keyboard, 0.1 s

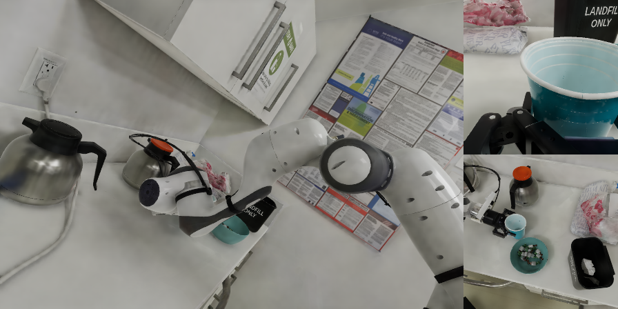R 82 359 903, 44 23 87, 89 -3 -45, 76. Camera 425, 9 14 99, 85 -53 0

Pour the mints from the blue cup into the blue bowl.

> x1
